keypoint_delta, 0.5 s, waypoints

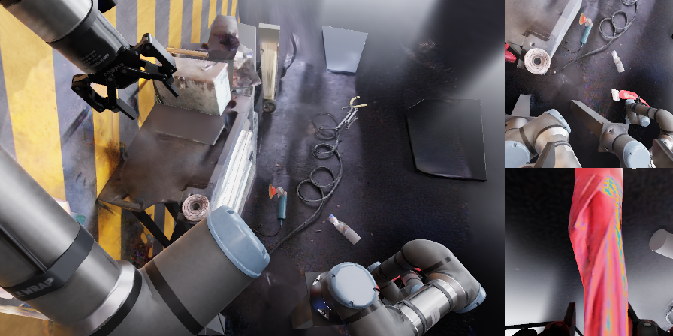R 790 1509 365, 27 77 57, -92 3 40, 45. L -179 320 358, 32 94 13, 91 -34 25, 87. Camera 1850, -2 82 57, 100 2 0

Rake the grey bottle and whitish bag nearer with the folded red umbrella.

R476496486453509512524504481 L500500500
